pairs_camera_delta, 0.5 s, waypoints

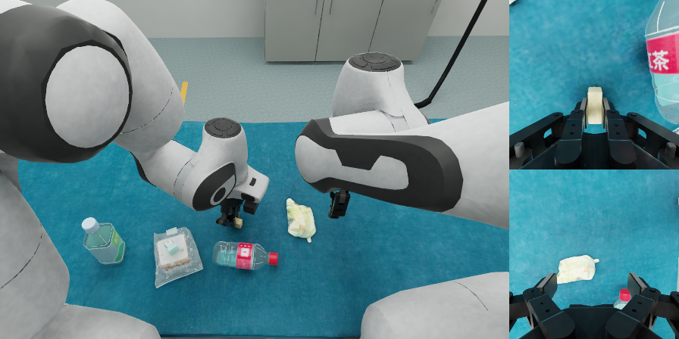R 170 59 697, 2 64 77, -14 77 -63, 85. L -57 130 855, 1 64 77, -36 72 -59, 16. Camera 772, -1 -63 -77

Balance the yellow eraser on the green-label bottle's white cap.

R: position x=+0 y=+0 z=+0 rotation rx=+0.0 ry=+0.1 rz=+0.1 | L: position x=+1 y=-19 z=-21 rotation rx=+0.5 ry=+0.4 rz=-0.3 grip=-16
